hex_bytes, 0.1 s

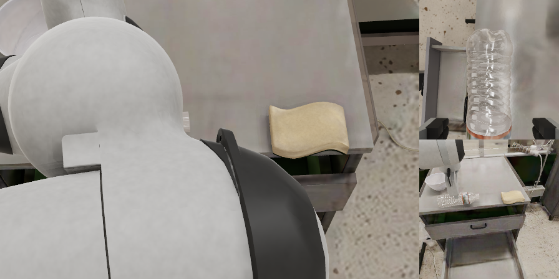R -135 817 458, 1 100 0, -12 0 99, 76. Camera 905, 0 89 45, 100 0 0

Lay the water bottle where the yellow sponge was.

7F9784732800800800000
